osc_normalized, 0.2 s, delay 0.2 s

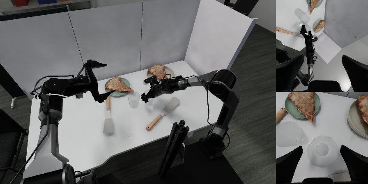R 372 -118 91, 56 17 -81, 29 -96 0, 100. L 279 121 379, 43 -80 -41, 71 3 70, 100. Camera -201 155 822, 63 -22 -75, -33 -94 0

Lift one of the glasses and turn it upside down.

[0.006, 0.001, -0.016, 0.000, 0.000, 0.000, -1.00, 0.000, 0.000, 0.000, 0.000, 0.000, 0.000, -1.00]
